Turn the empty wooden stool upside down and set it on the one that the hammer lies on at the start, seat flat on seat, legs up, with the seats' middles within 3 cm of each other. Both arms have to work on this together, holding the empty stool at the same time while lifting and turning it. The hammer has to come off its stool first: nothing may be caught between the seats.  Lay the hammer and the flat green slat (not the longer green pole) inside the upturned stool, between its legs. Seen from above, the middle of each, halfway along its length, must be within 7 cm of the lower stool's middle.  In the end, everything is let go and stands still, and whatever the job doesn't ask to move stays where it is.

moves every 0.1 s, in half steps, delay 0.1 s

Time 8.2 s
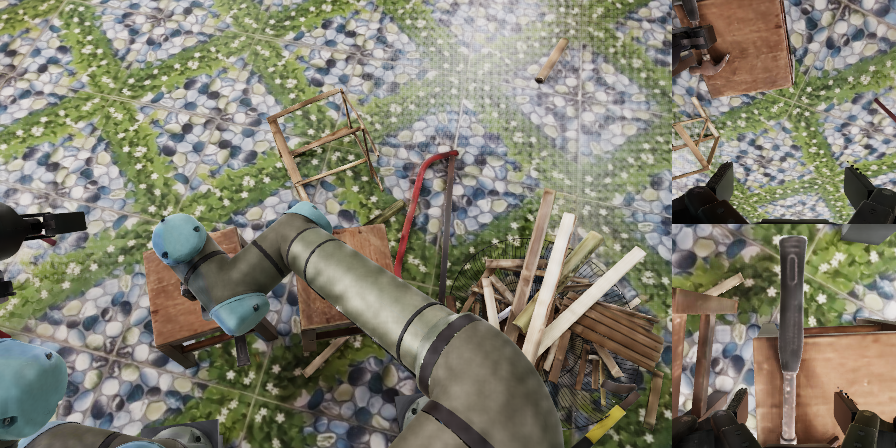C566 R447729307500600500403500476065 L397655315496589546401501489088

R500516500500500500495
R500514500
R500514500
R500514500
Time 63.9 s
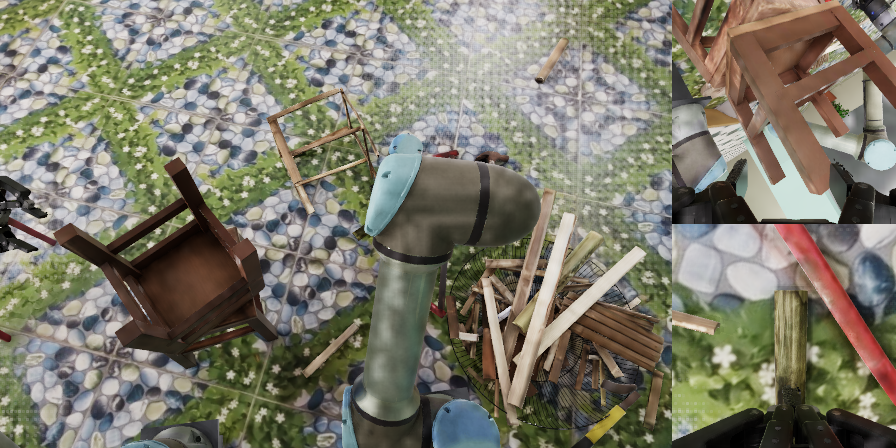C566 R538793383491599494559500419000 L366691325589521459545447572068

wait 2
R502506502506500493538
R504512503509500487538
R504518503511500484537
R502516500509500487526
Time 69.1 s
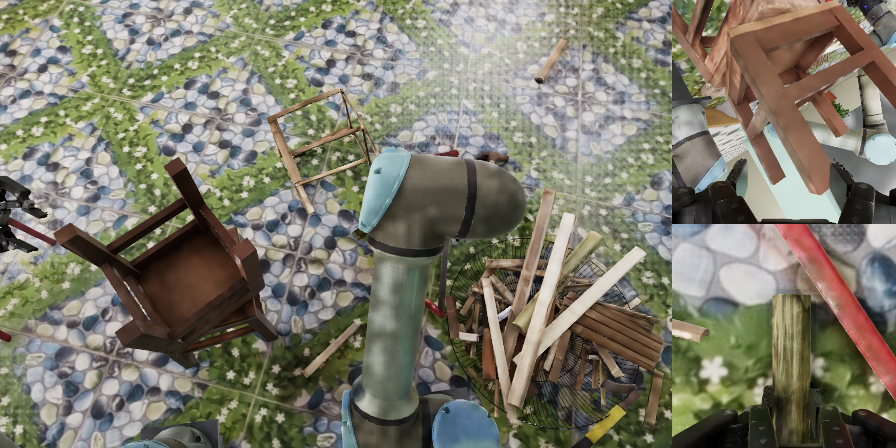C566 R539800383500600500559500419031 L366691325589521459545447572068

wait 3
R500486502
R500474500
R500466500
R500468500
R500480500
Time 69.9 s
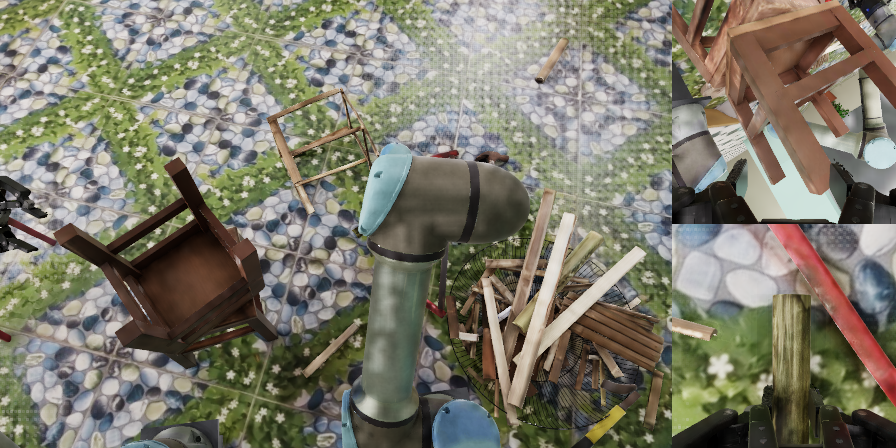C566 R539795383500600500559500419031 L366691325589521459545447572068

R500492500
hold
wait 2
R489490504
R458460514502494498490
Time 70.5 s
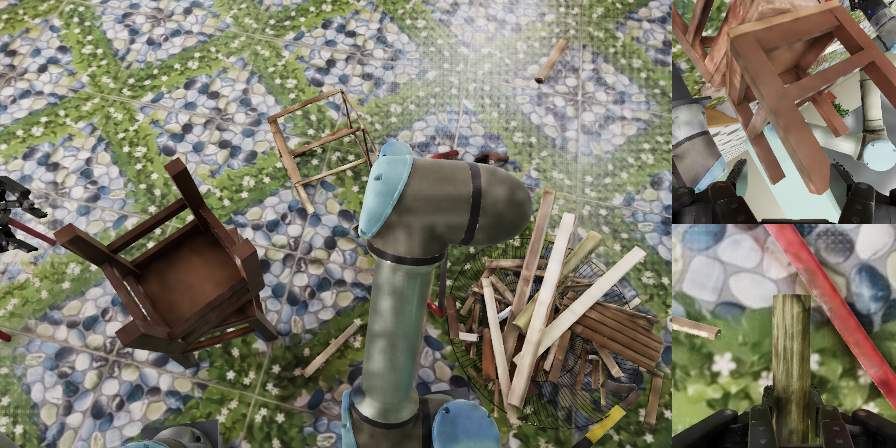C566 R538794383500600500559500419031 L366691325589521459545447572068

R413412527504488499490
R365362534507482497490
R323316525507478497490
R288278500509474498490
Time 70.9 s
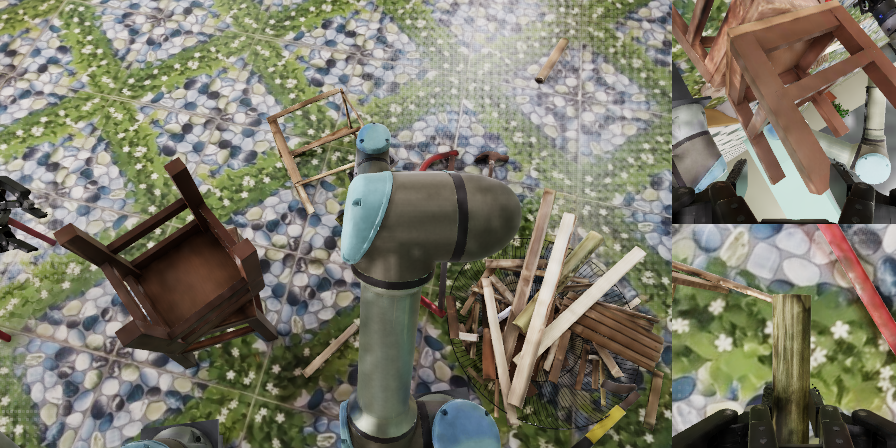C566 R517772388501600503566501425031 L366691325589521459545447572068

R355346491506482499490
R344328462508482500490
R319290425508478500490
R341312431508480500490
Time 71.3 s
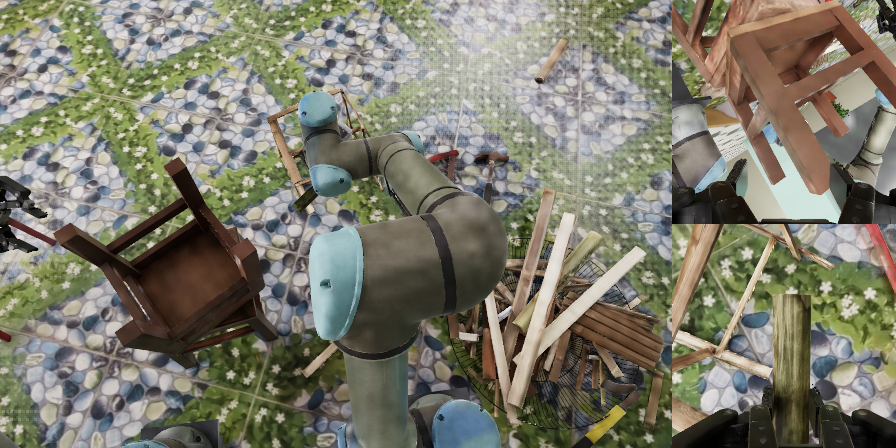C566 R490743384501600507574504433031 L366691325589521459545447572068

R355310401508480502490
R355288358508478502490
R371310374508480502490
R402324360507482504490
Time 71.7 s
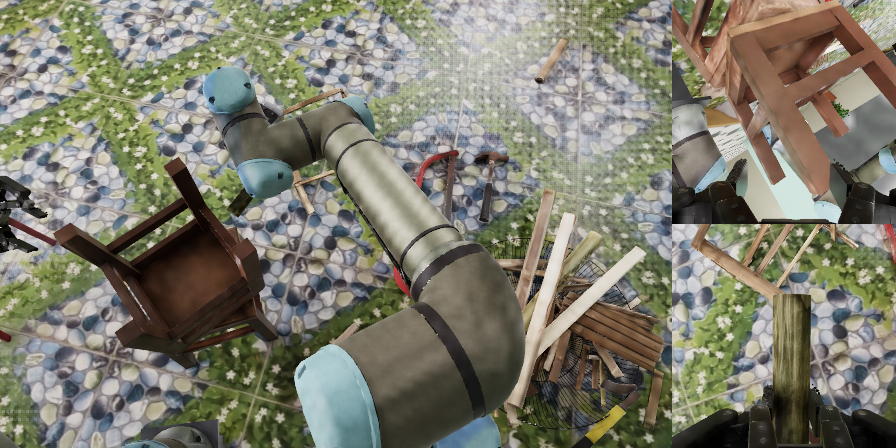C566 R460704363499599512583508445031 L366691325589521459545447572068

R418318332507480504490
R428340353507484504490
R458366365505486503490
R472380366504486503490
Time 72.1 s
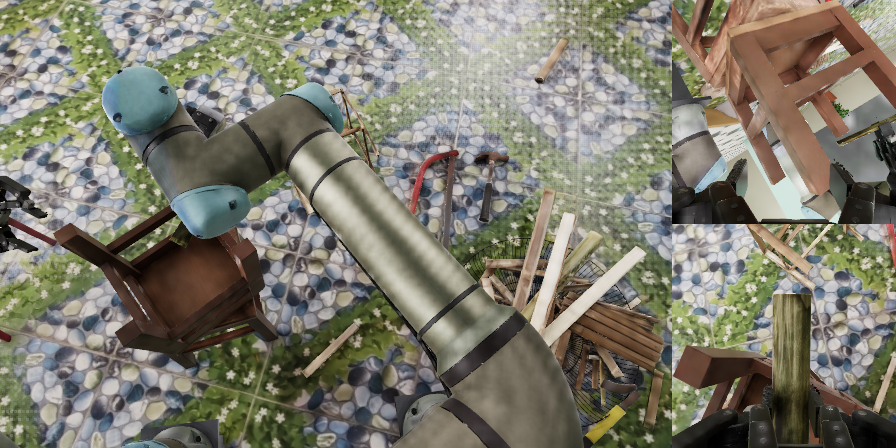C566 R446675337495599516588512454031 L366691325589521459545447572068

R475360342505484503490
R491416402504490503490
R498464459
R500490490
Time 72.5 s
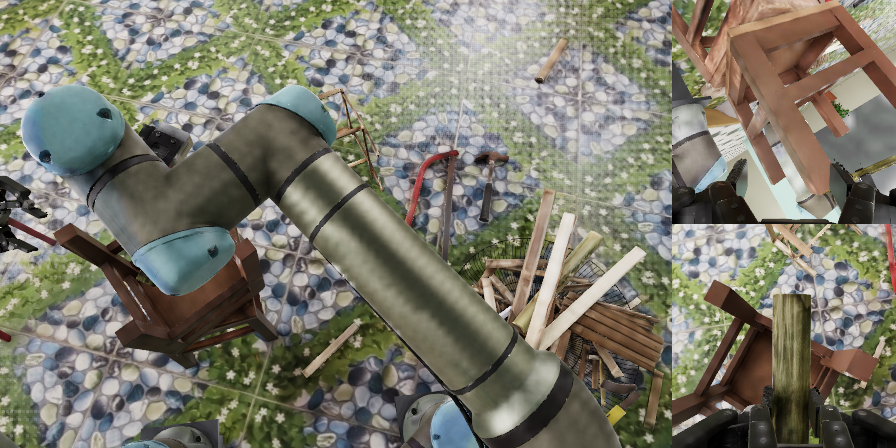C566 R443656315492598517591514462031 L366691325589521459545447572068

hold
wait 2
R486530507498496498490
R452612523493486493490
R420720535486472489490
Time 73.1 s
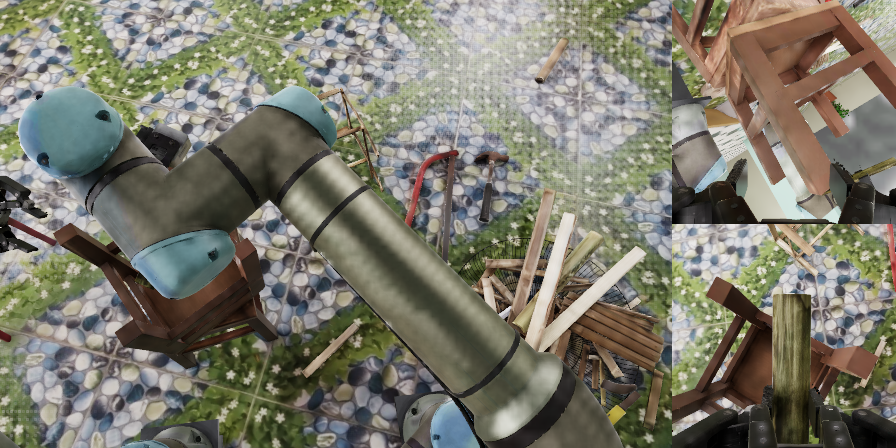C566 R441658315492598517592514463031 L366691325589521459545447572068

R407802528480462486490
R442710513486474491490
R458710494486474491490
R475700483487476493490
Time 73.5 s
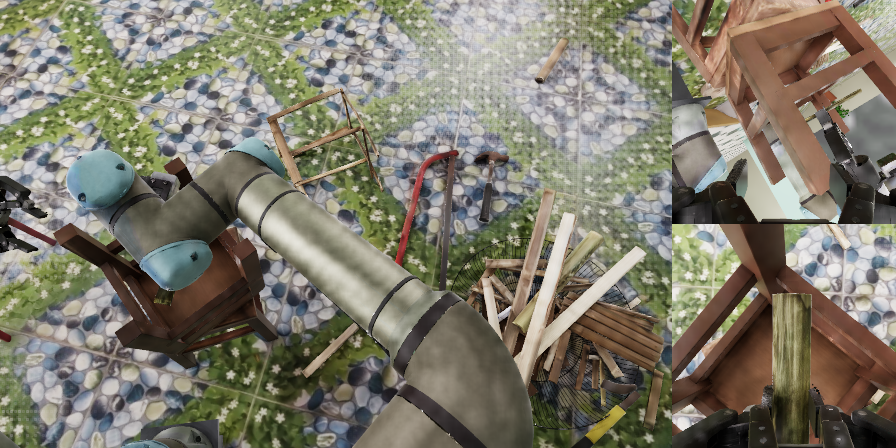C566 R428701319497600506598504480031 L366691325589521459545447572068

R478706477487474491490
R495596487495488497490
R499526496
R500504498
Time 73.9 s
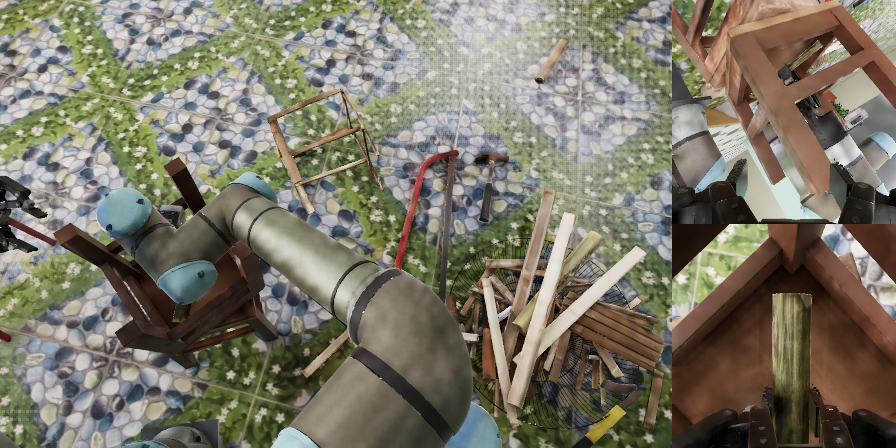C566 R425728316500600500600500492031 L366691325589521459545447572068

hold
hold
R500512502
R500524502
R502532500
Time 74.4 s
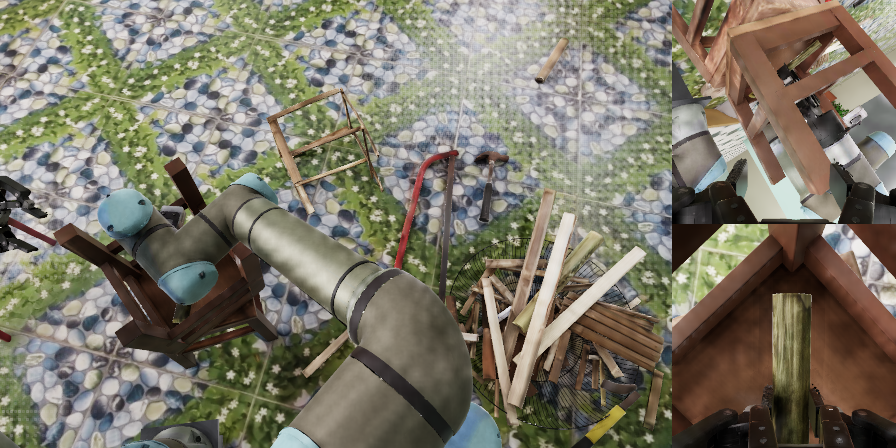C566 R425729316500600500600500492031 L366691325589521459545447572068

R502526498
R502520500
R500516500
R502516500
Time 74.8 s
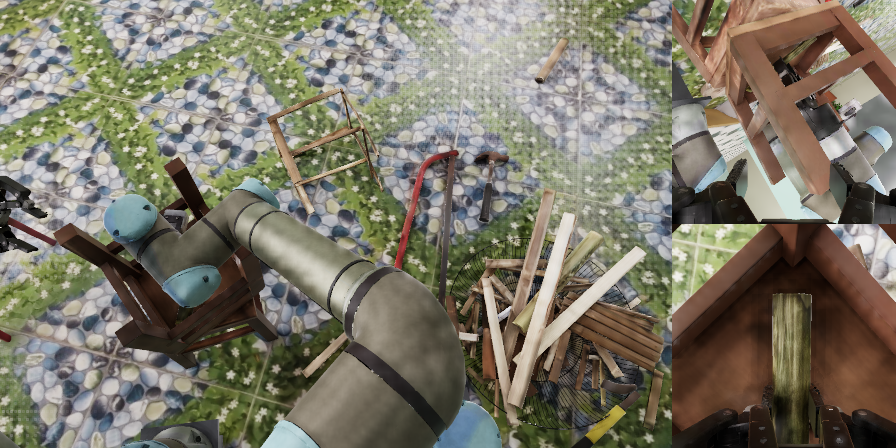C566 R425733316500600500600500492031 L366691325589521459545447572068

R502512500
R502512500
R500510500
R502508500
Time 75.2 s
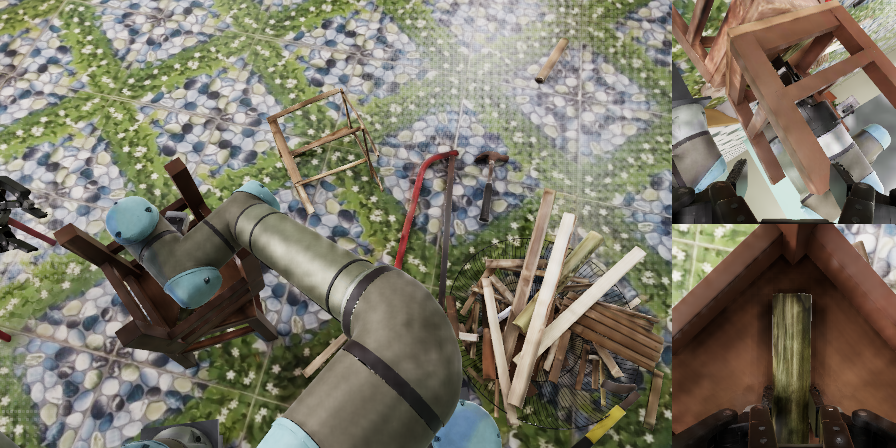C566 R425734316500600500600500492031 L366691325589521459545447572068

R502506500498500500514
R502504500498500500511
R502504500500500498511
hold
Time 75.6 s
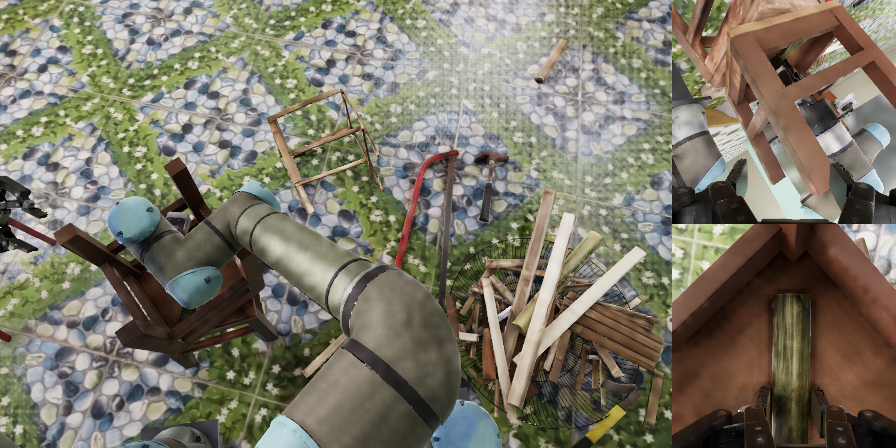C566 R425735316500600500600500492040 L366691325589521459545447572068

hold
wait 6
R500488500
R500476500
R500470500
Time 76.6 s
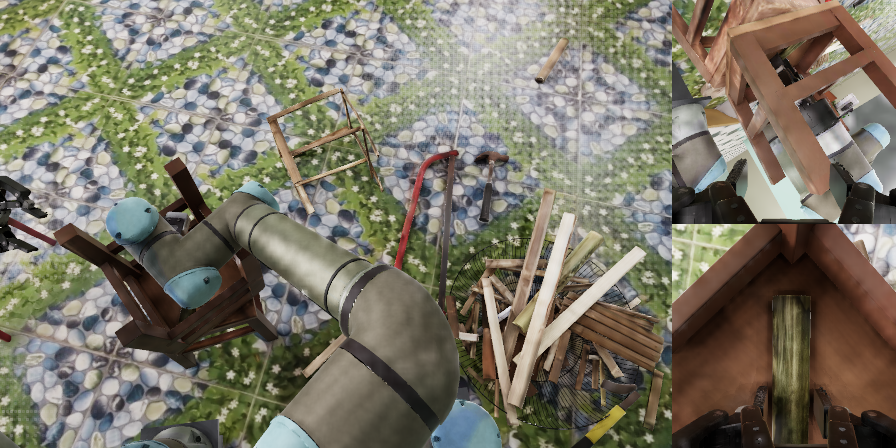C566 R425734316501600500600499492041 L366691325589521459545447572068

R500468500
R500466500
R500466500
R500480500
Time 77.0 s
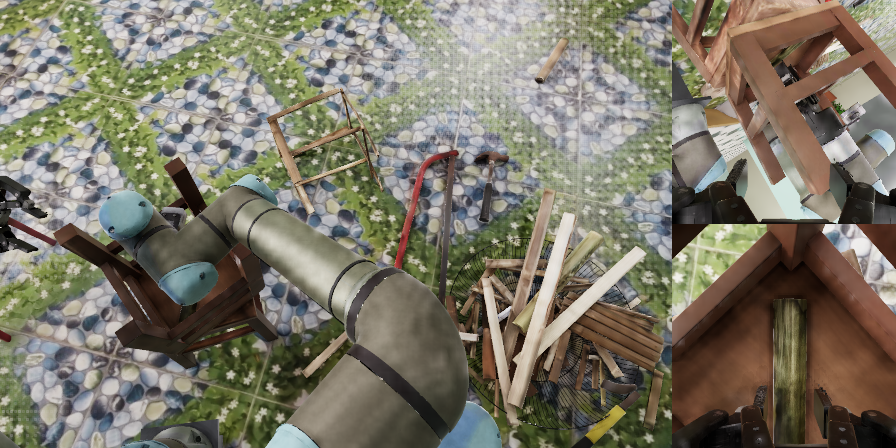C566 R425729316501600500600499492041 L366691325589521459545447572068

R500492500
hold
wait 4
R513468515
R547396552502496502500
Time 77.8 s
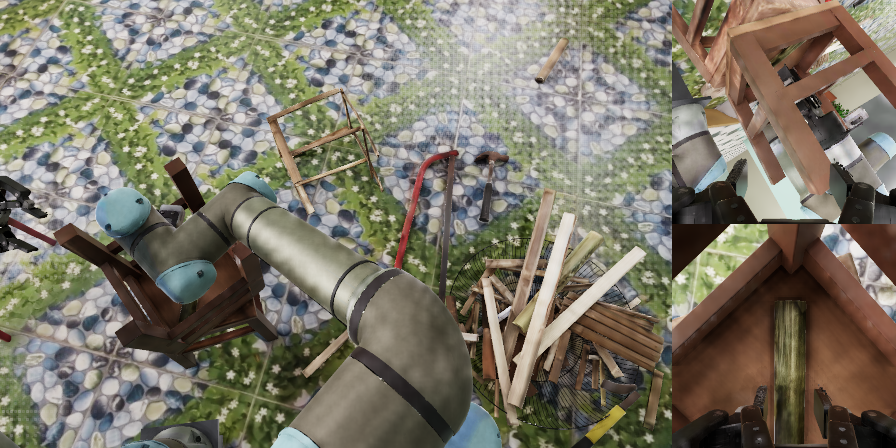C566 R425726317501600500600499492041 L366691325589521459545447572068

R596310591503494505500
R635258597507490506500
R645268572507492504500
R611334539505492503500
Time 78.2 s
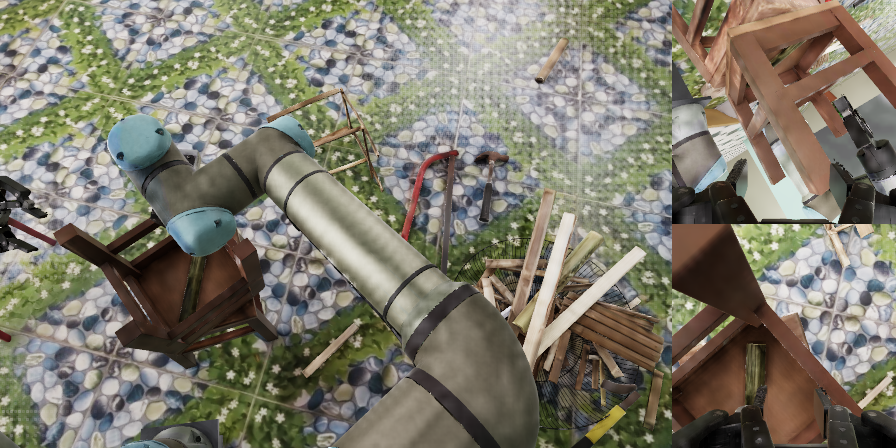C566 R443694330498600503600502496041 L366691325589521459545447572068

R554424515
R514482503
hold
hold
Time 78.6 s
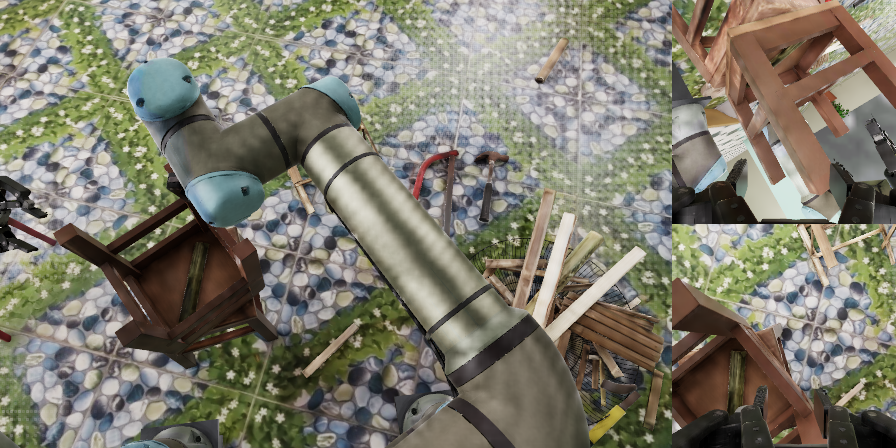C566 R453679334497600504600503499041 L366691325589521459545447572068

hold
R503508515
R516528554500502500500
R538556614502506502500
R571588672505508503500
R612616714507508504500
R657644740507510504500
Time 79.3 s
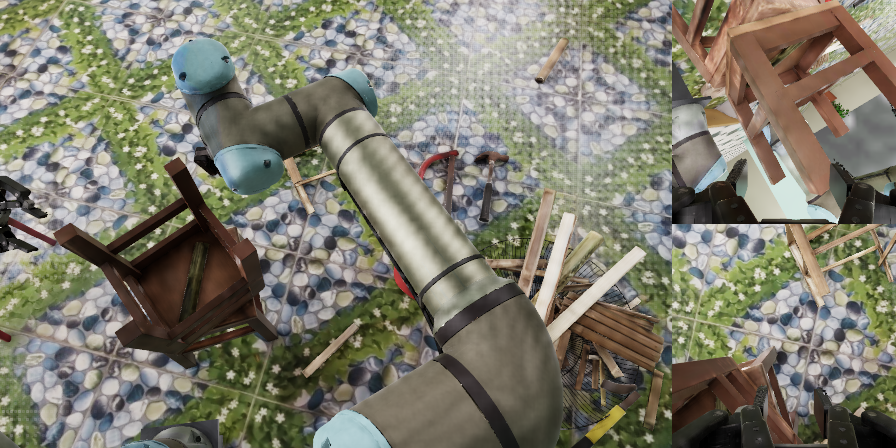C566 R462689356496600507600505496041 L366691325589521459545447572068

R615600658504506503500
R650614657506508501500
R706642672508508500500
R686626650506508499500
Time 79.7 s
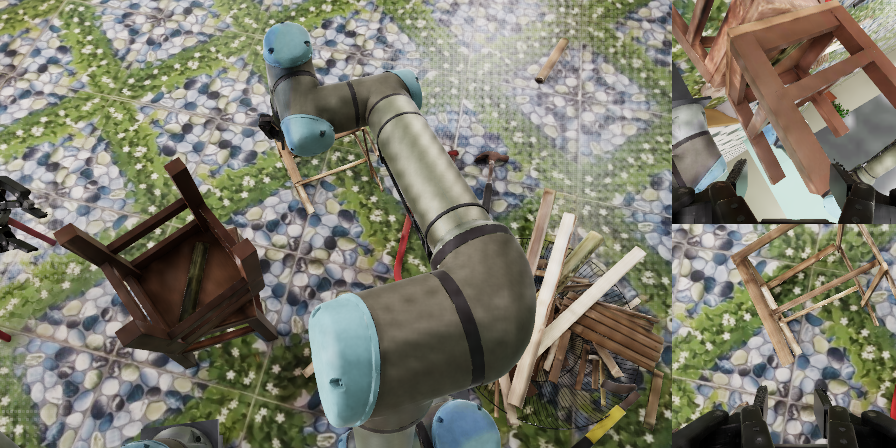C566 R488710390495599512599506491041 L366691325589521459545447572068

R708632624506508499500
R758654616509510498500
R733636598507510497500
R732634561507508497500
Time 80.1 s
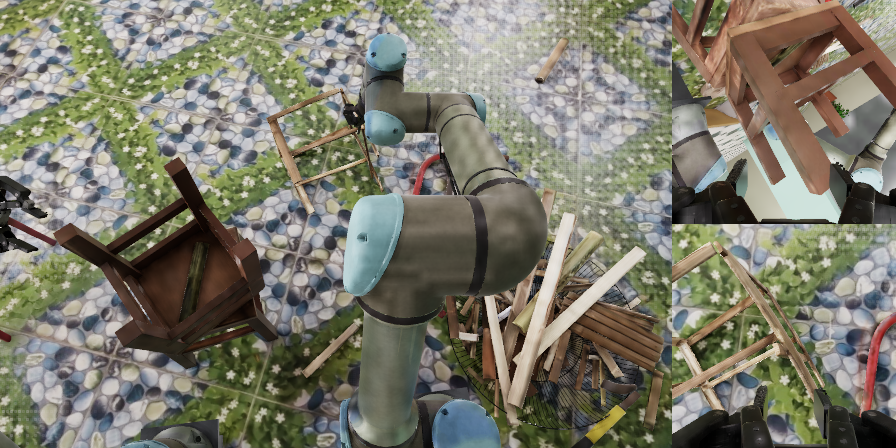C566 R531737416497598518599506485041 L366691325589521459545447572068

R767648540509508496500
R737630530507508497500
R717622499505508495500
R725626476505508495500
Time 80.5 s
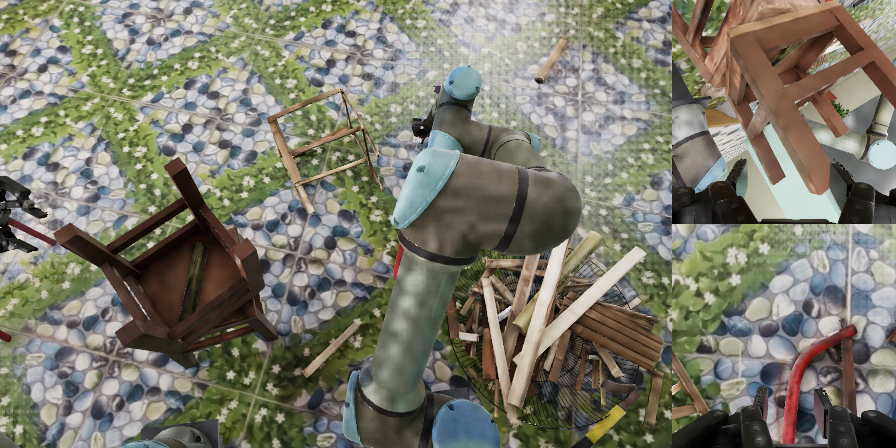C566 R573760424500597522598505481041 L366691325589521459545447572068

R700610477505508495500
R661594463503506495500
R648588456503506495500
R671600443503506495500
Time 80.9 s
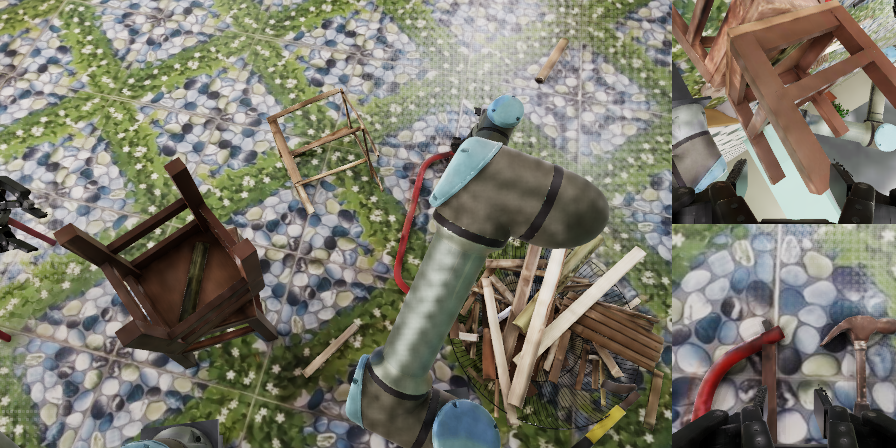C566 R613781418505596526597501476041 L366691325589521459545447572068

R598562461
R541528480
R507510493
R500504498
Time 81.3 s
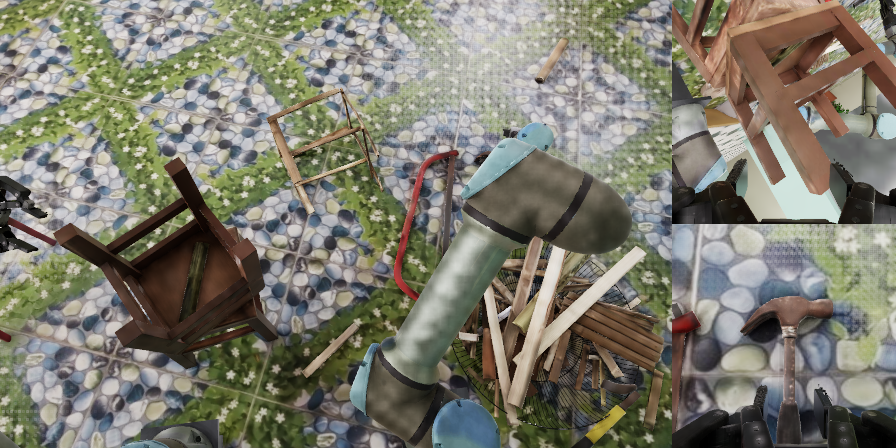C566 R625788413507596526597500475041 L366691325589521459545447572068

R500504498
R500504498
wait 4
R500510502
R501518504
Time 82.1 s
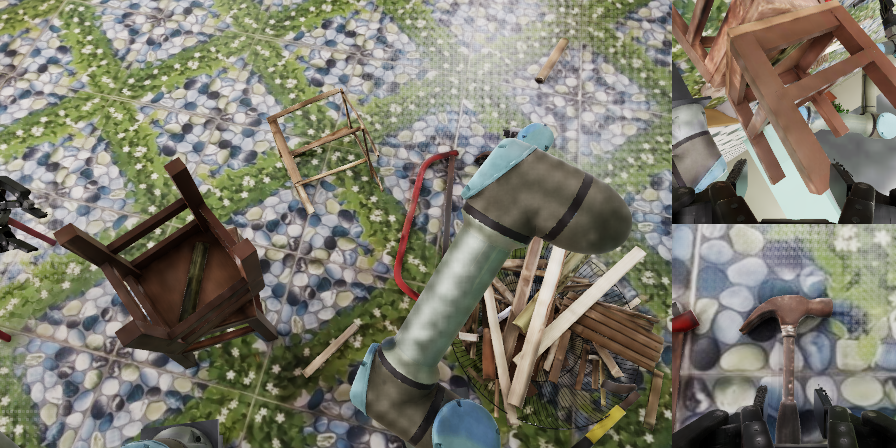C566 R625789413506596526597500475041 L366691325589521459545447572068

R500522508
R500518508
R501514506
R501512506
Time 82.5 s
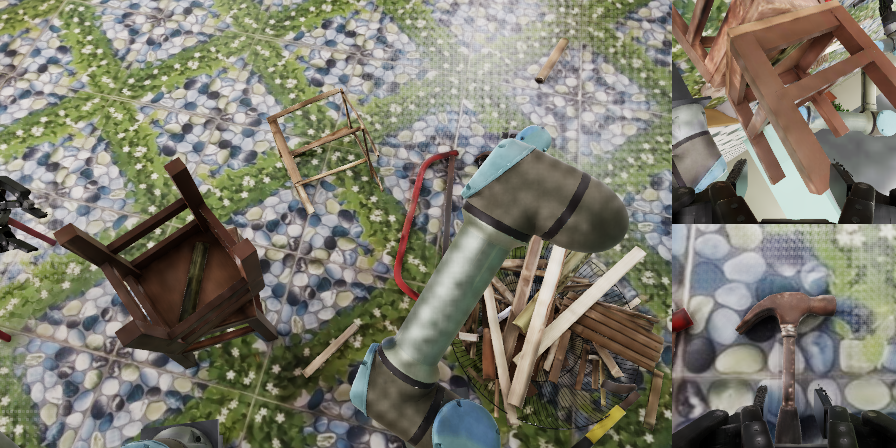C566 R626793414506596526597501475041 L366691325589521459545447572068

R501512506
R499512506
R499512506
R499510506
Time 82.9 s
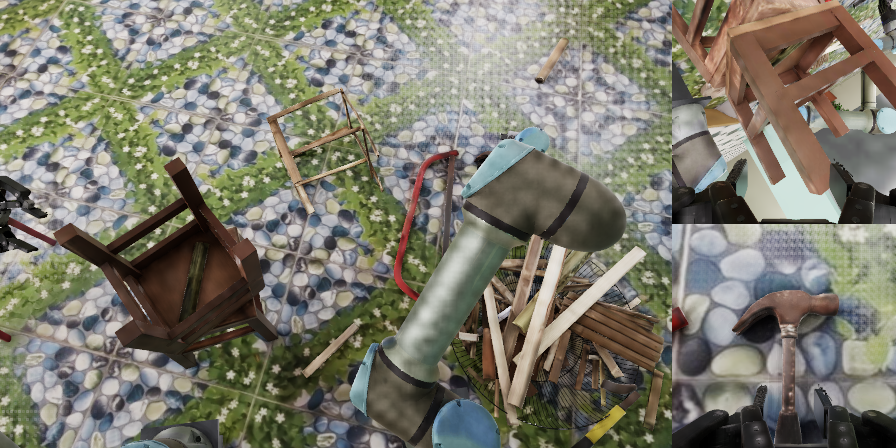C566 R626795414506596526597501475041 L366691325589521459545447572068

R501508506
R499508506
R499506506
R499506504
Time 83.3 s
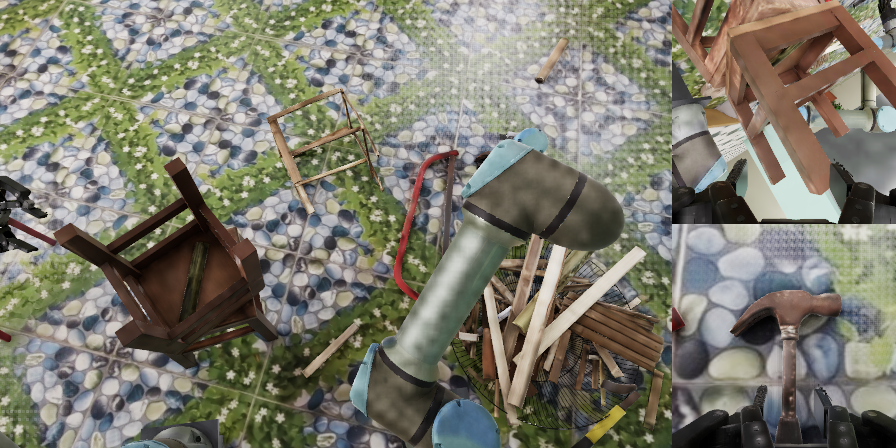C566 R626797415506596526597501475041 L366691325589521459545447572068

R499504504
R499506504
R499504504
R499504504
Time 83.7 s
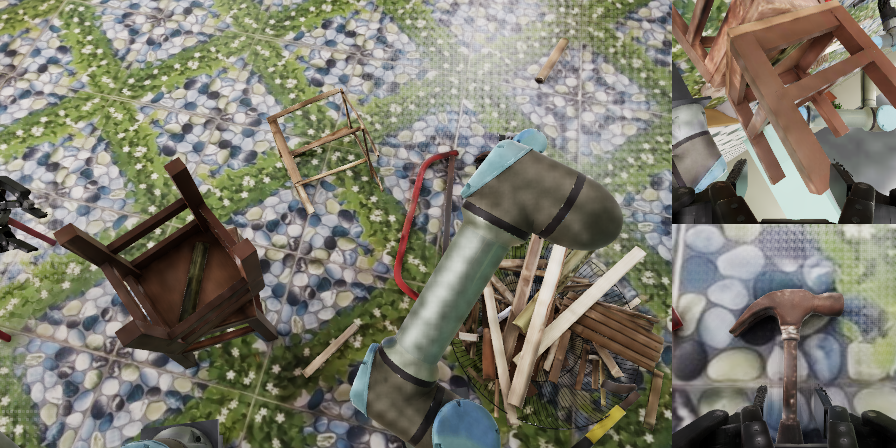C566 R626798415506596526597501475041 L366691325589521459545447572068

R499502504
R499504504
R499504504
R499504504
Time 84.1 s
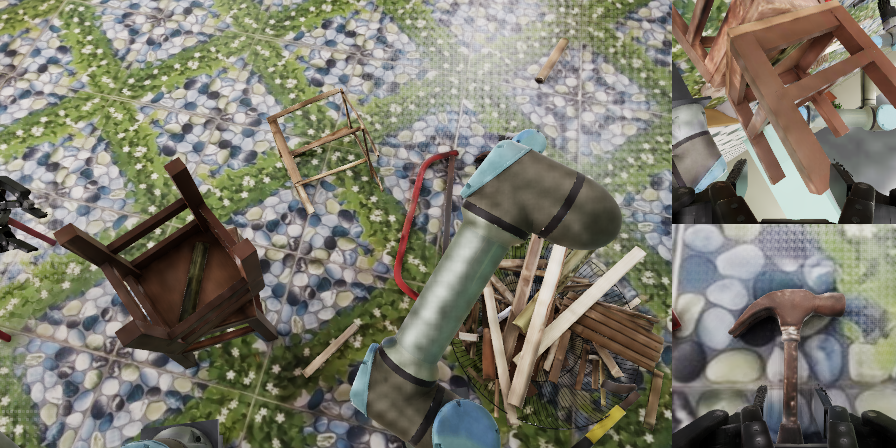C566 R626799416506596526597501475041 L366691325589521459545447572068

R499502504
R500504502
R500504502
R500504502
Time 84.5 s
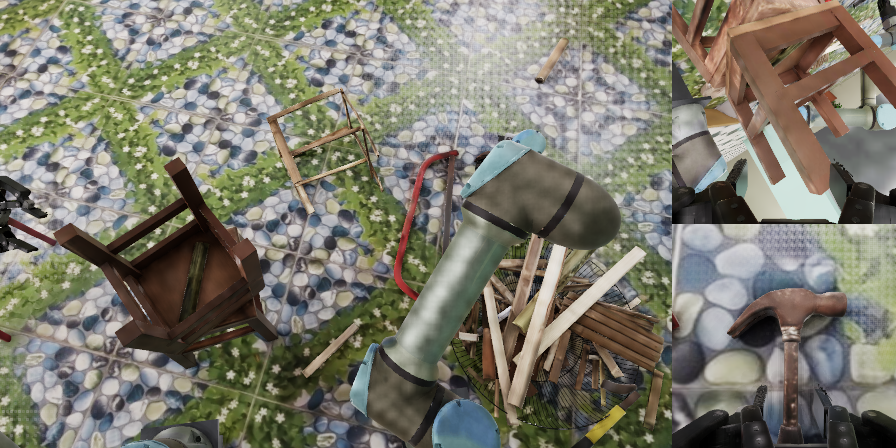C566 R626800416506596526597501475041 L366691325589521459545447572068

R501502504
R499502504
hold
hold
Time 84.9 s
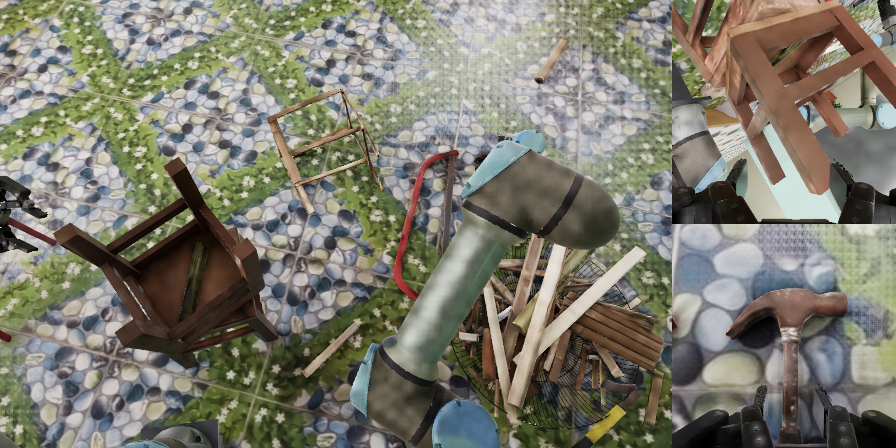C566 R626800416506596526597501475041 L366691325589521459545447572068

hold
hold
R500500500500500498465
R500500500500500498465
R500500500500500500466
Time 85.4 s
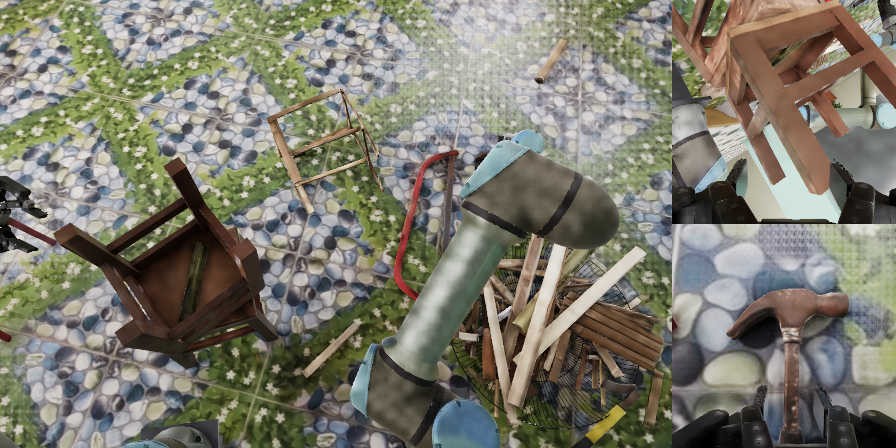C566 R626800417507596526597500475034 L366691325589521459545447572068

R498500500500500500480
R500500500500500500493
R500500498500500500493
R500500500500500500492
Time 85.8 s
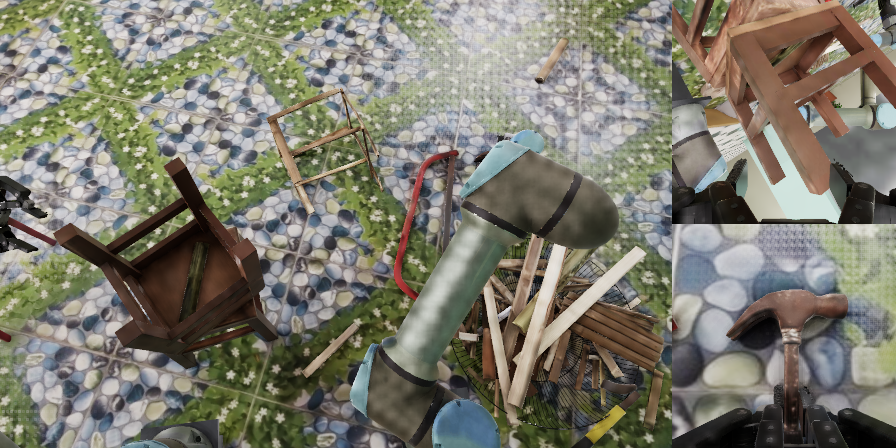C566 R626800417507596527597500475014 L366691325589521459545447572068

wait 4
R500488498
R500476500
R500470500
R502466502
R500464500
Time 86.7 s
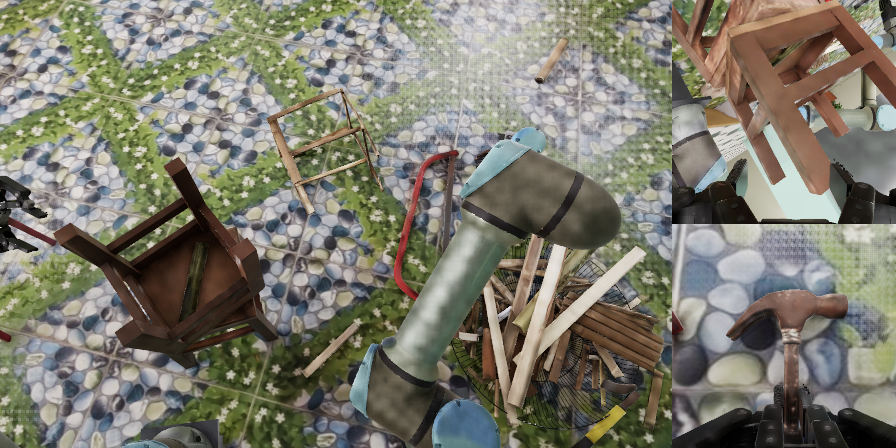C566 R626797416507596526597500475014 L366691325589521459545447572068

R500464500
R500476500
R500490500
R502496502
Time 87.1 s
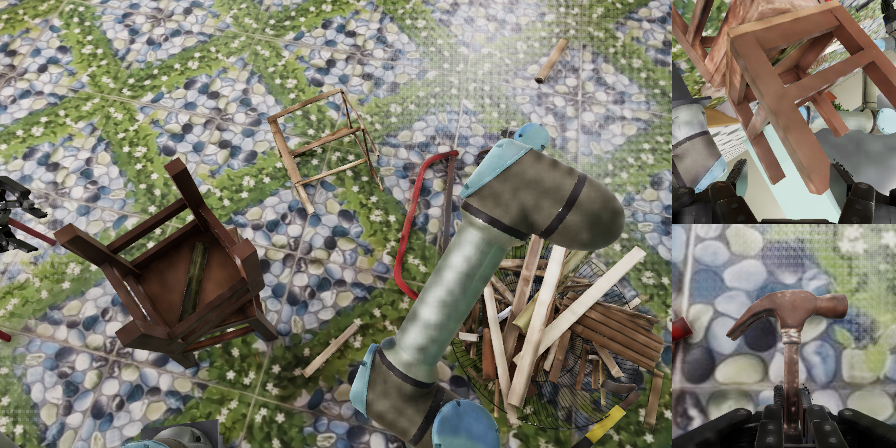C566 R626793416507596526597500475014 L366691325589521459545447572068

R502496502
R502494502
R500496500
R500496500
R500496500
R502496502
R502494502
R502494502
R502496502
R502496502
R489488506500498502490
R451464521501494506490
R394428538500486510490
R333390550501478515490
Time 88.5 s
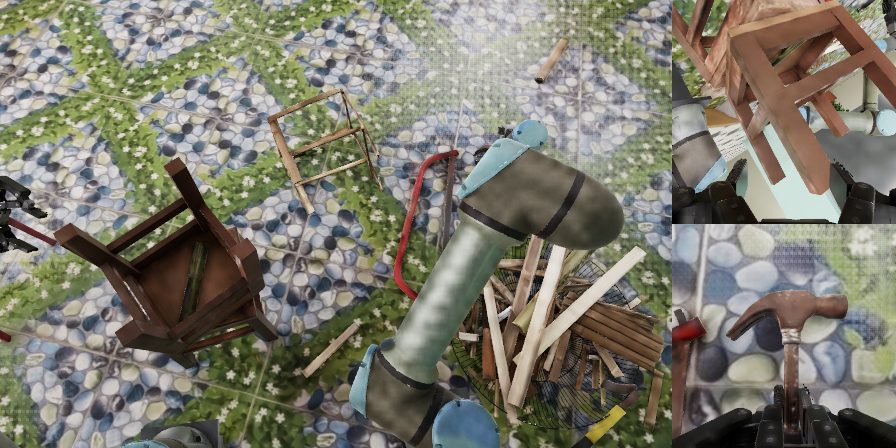C566 R621789418504596526597502477014 L366691325589521459545447572068

R278360547500470520490
R228332533499464526490
R316384514498476518490
R291370492496474518490
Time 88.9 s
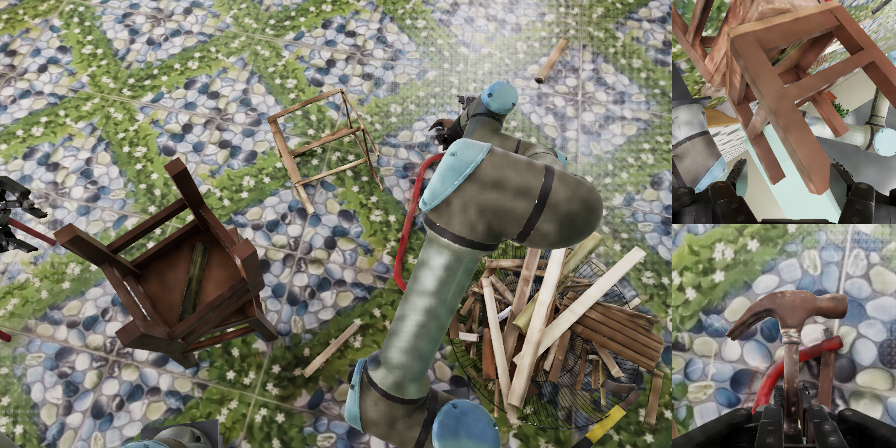C566 R575761426485596524599517498014 L366691325589521459545447572068

R246344463493470523490
R272360466496472520490
R272354435494472521490
R243332391489468522490
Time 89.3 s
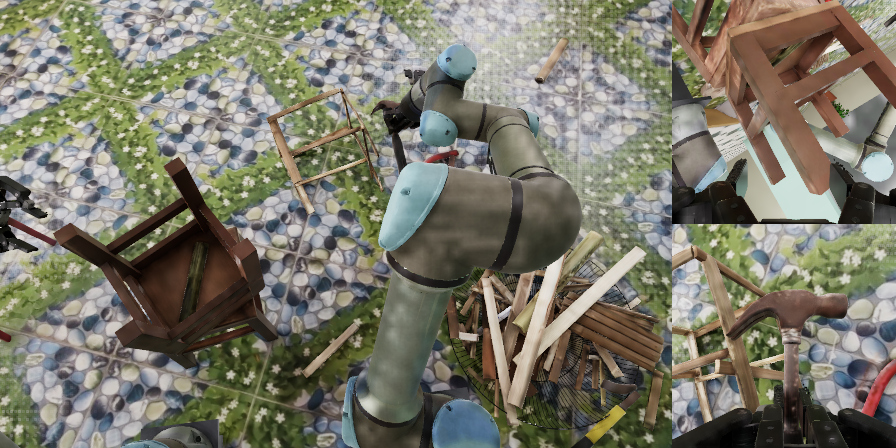C566 R541741420472594518596527511014 L366691325589521459545447572068

R271348403492472521490
R290352378492474519490
R279342333487470522490
R304358350488472520490
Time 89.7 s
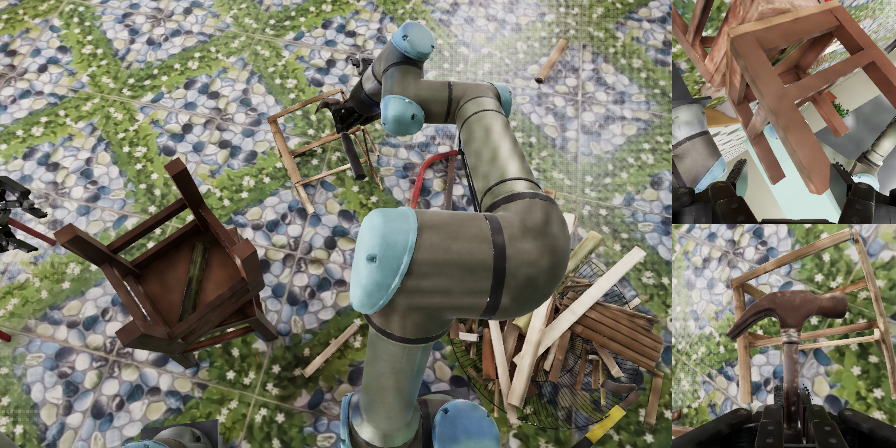C566 R500714400457590506588540525014 L366691325589521459545447572068

R337368338488474518490
R342364311486474518490
R359376331489478514490
R394396338489482512490
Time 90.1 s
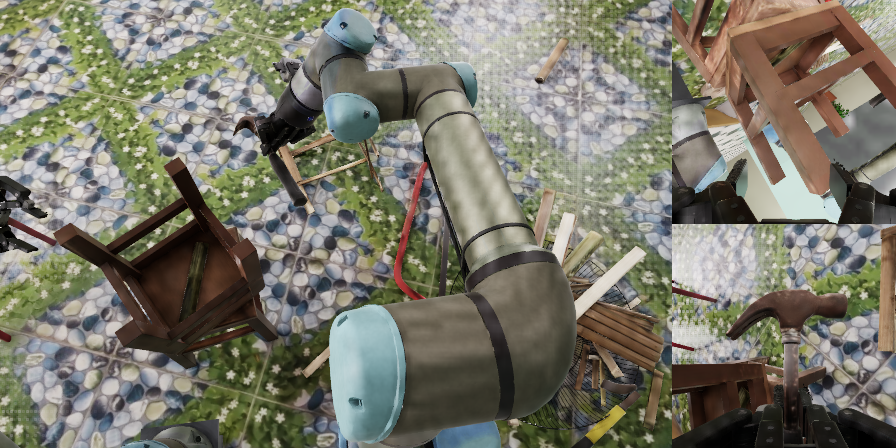C566 R466687366447584489577553536014 L366691325589521459545447572068

R407402332487480512490
R393378291487476516490
R432410341488482510490
R463444401494490507490
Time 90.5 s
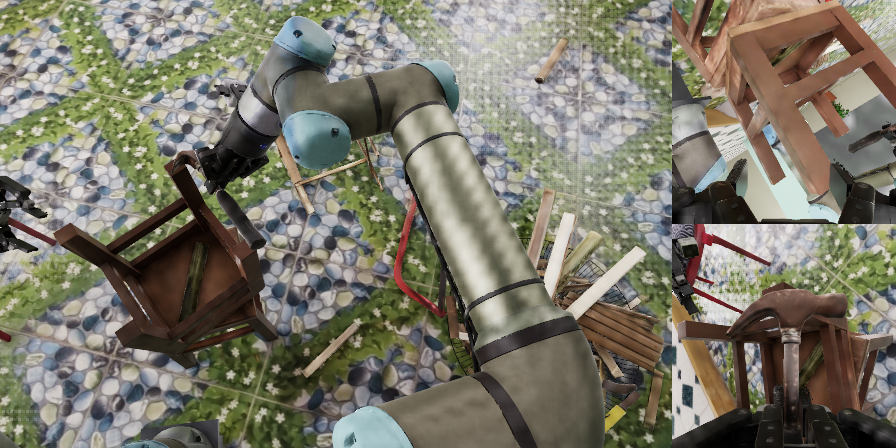C566 R449669335443579476568561541014 L366691325589521459545447572068

R484476458497496504490
R496492489
hold
hold
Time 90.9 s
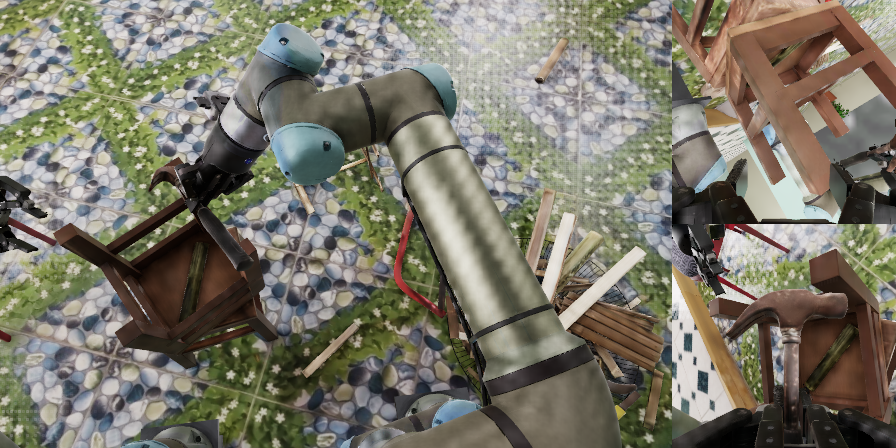C566 R445664327442577473565564542014 L366691325589521459545447572068

hold
R495510497499498496490
R480544490496492481490
R461592480493486462490
R445634468495480444490
R435658460501478435490
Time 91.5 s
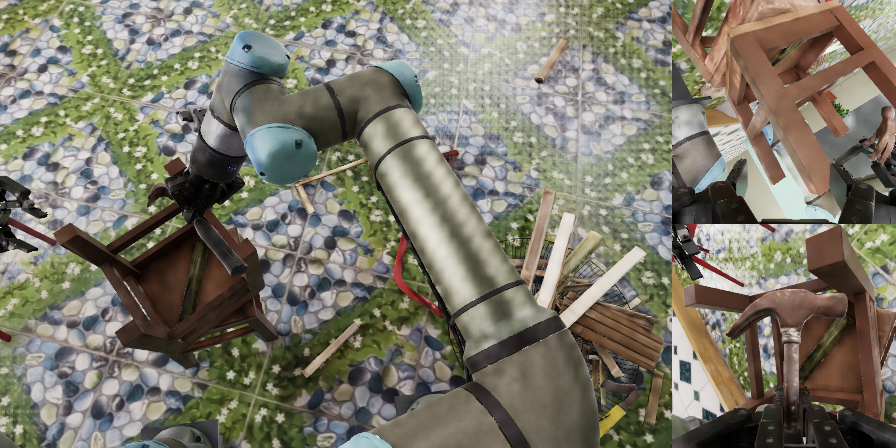C566 R441674324456584468572554544014 L366691325589521459545447572068

R428666455510476431490
R428662453515476434490
R433644456520476443490
R446614463521480455490
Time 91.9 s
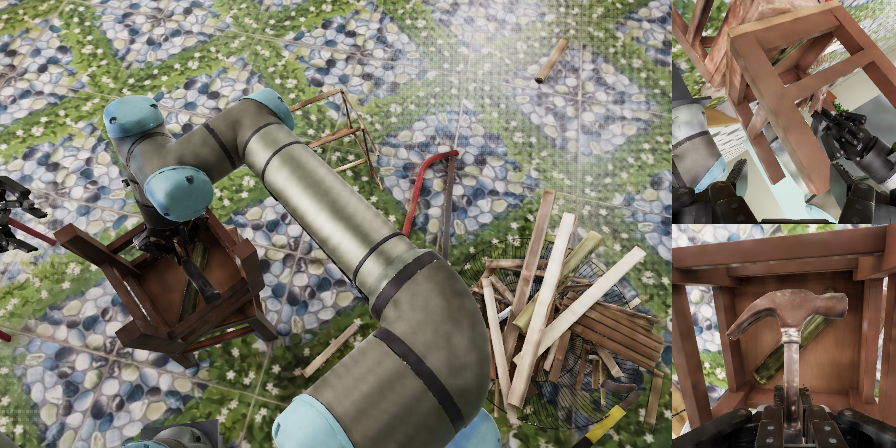C566 R428704315500595470580518558014 L366691325589521459545447572068

R464572476516486473490
R484530491509494487490
R494508499
R500500500
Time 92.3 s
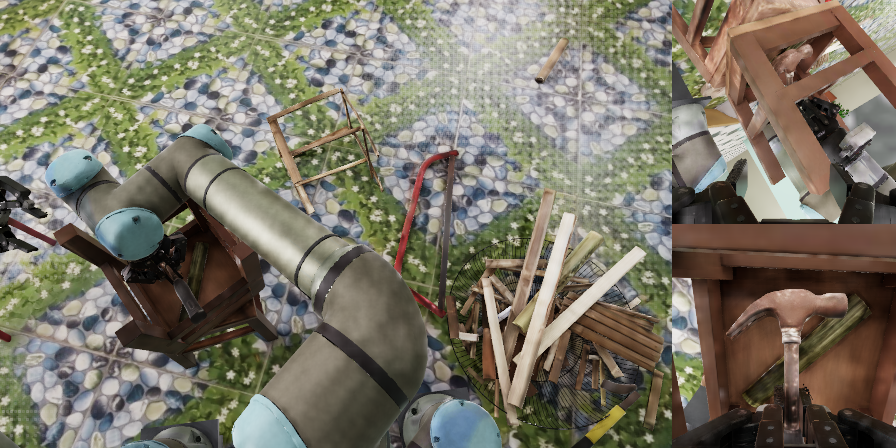C566 R422716311518596479576500565014 L366691325589521459545447572068

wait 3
R500512500
R498522500
R498524500
R498520498
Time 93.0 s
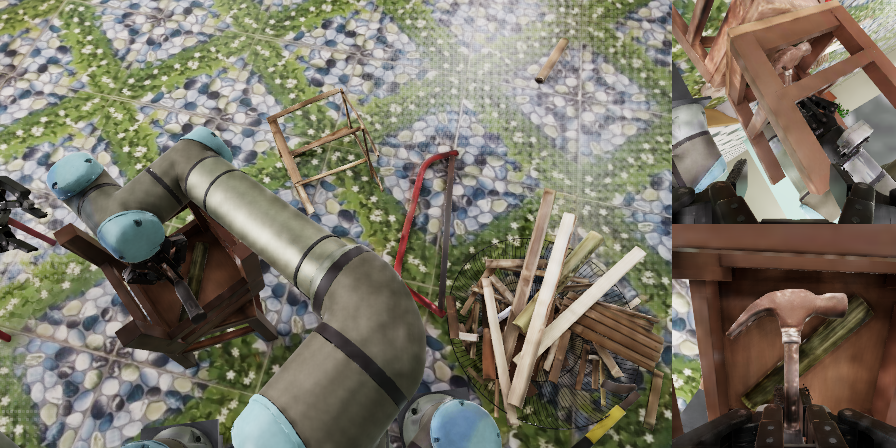C566 R422718311518596480576500565014 L366691325589521459545447572068

R498516498
R498516498
R498514500
R498512498
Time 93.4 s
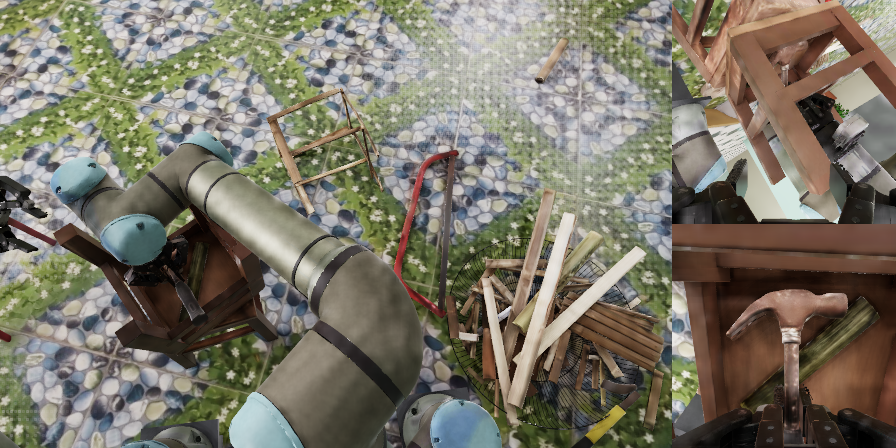C566 R422720311518596480576500565014 L366691325589521459545447572068

R498510498
R500508498
R500506498
R500504498498500500528
